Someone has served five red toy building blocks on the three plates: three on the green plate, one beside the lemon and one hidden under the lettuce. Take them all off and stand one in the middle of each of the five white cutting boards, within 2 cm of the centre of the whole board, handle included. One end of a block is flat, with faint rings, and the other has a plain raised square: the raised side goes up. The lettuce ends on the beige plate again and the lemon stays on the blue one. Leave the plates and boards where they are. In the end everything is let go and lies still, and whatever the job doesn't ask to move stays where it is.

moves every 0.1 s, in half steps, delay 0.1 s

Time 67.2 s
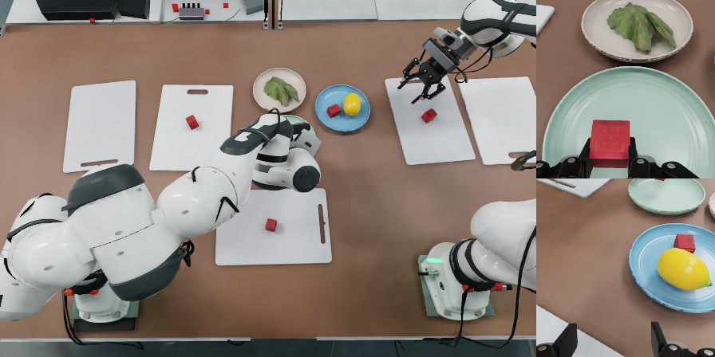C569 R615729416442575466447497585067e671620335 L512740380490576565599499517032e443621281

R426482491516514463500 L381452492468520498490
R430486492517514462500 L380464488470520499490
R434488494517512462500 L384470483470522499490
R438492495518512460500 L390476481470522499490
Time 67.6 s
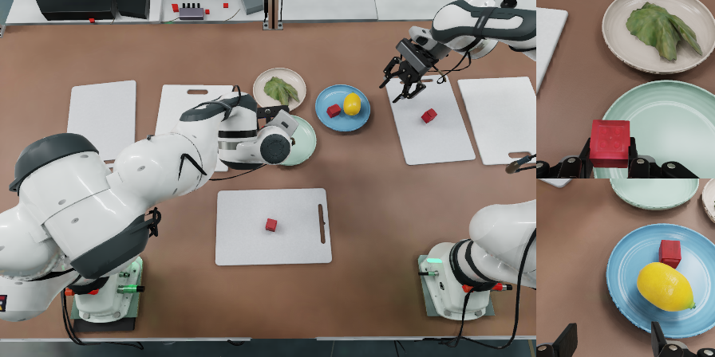C569 R599728416453584474448498586067e660613333 L497734385494583555599500510032e431609288

R439494496520512460500 L392478479470522499490
R442500499520512460500 L395480478468522498490
R445504502520512460500 L397482477469522497490
R447508505520512460500 L397484477469522497490
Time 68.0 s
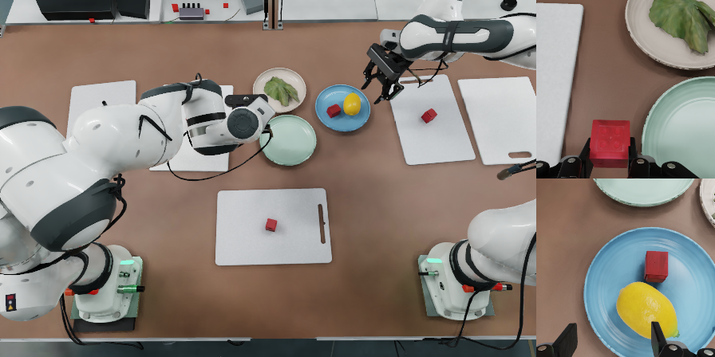C569 R585730416468593482449499586067e650609333 L483733387498590544600502501032e420601295

R448510508521514463500 L399486478471520497490
R449514510523514464500 L399486478472520500490
R449516515522514466500 L401486479472520500490
R452524518521512469500 L401486479473522502490
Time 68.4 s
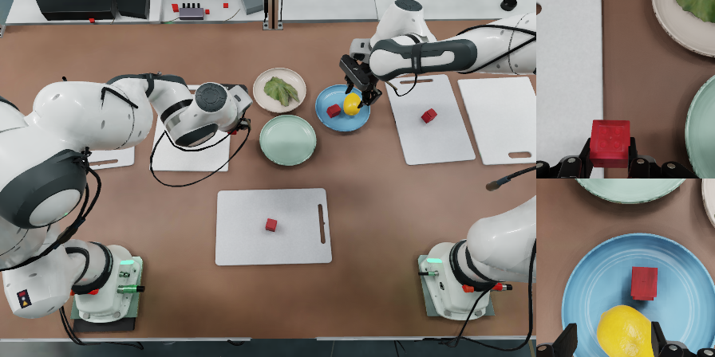C569 R573734415485598491449500586067e638610334 L468733390502595531600501493032e409597301

R452532520517512472500 L402486477473522504490
R463548522514512482500 L402484477473520504490
R474566522508512490500 L404484477473520504490
R492552525505512498500 L404484477473520504490
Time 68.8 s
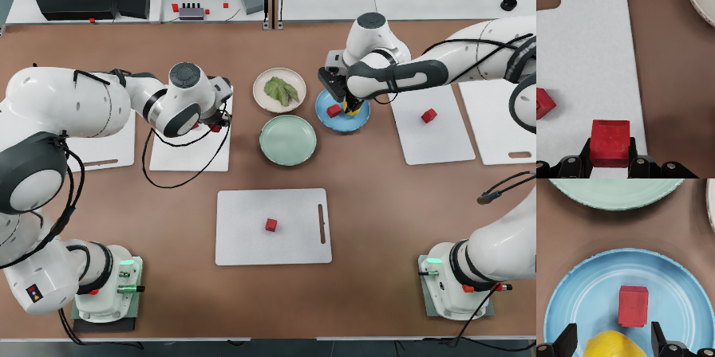C569 R564740414499600499450501587067e628612335 L454733392502598519599501484032e402595304

R505532526504510501500 L405484478473520504490
R513510528504510501500 L407484481472520506490
R513492527504510501500 L411482485472522506490
R510486523504510500500 L414482490472522506490
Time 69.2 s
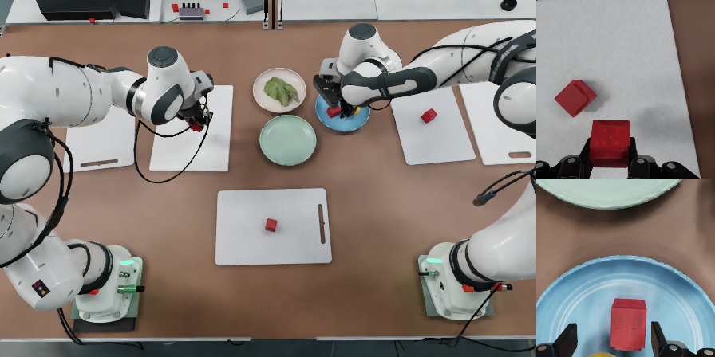C569 R563747415499600498450501587067e626616338 L439734393500600506597502475032e397594306

R509486521504510500500 L415482493472520506490
R509490514504508500500 L414484494472520506490
R510492508502506501500 L413488496474520507490
R508496501 L414492501473520509490
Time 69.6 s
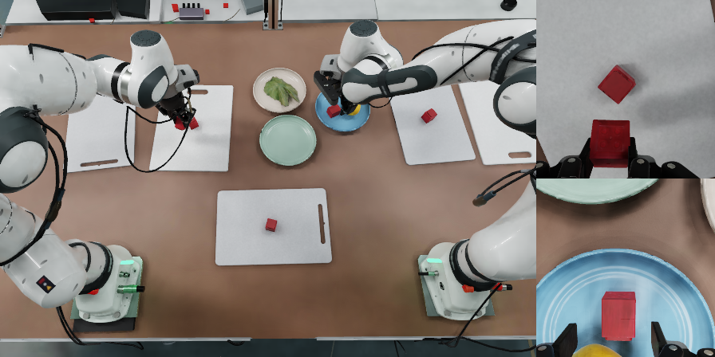C569 R563746417499600500453500588067e626616338 L425732394497600494594501466032e394594308

R505496498 L411498504474520511490
R503496497 L409500508473520513490
R501496496 L406502511473520513490
R500496494 L401500511475520516490
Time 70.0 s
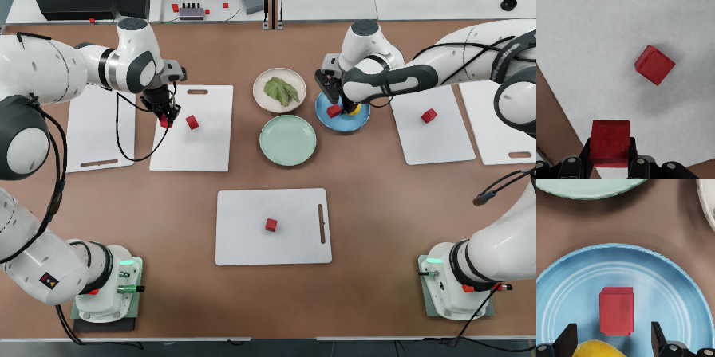C569 R564746418499600500454499589067e627616339 L413731395494598483591499459032e393596312

R500496494 L396498513476522518490
R500496494 L392496514475522520490
R500496494 L392494514475522520490
R500498494 L392494514475522520490
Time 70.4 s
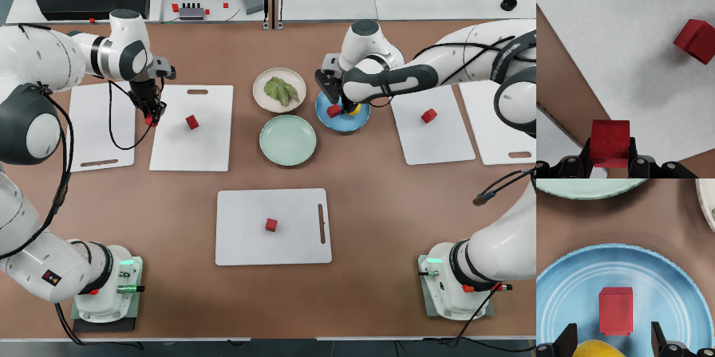C569 R564746418499600501454499589067e627616338 L400732398487595473588498452032e393599318

R502498494 L390494513476522523490
R502498494 L390494513476524523490
L390494513476524523490
L392498514476522523490
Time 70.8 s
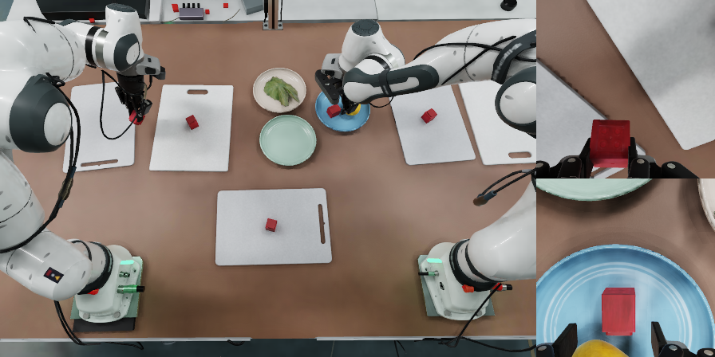C569 R564745418499600500454499589067e627615338 L386733400478591465583499444032e393604324

L392500514475522525490
L391504515475522525490
L391508515475522525490
L393514516477522525490
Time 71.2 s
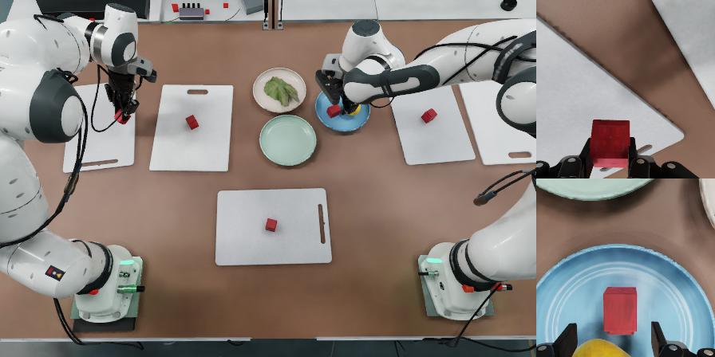C569 R564745417499600501454499589067e627615338 L372735402468585459578499437032e393609331

L394516514477522525490
L421506510481516521490
L428506508483516521490
L434502509484514519490
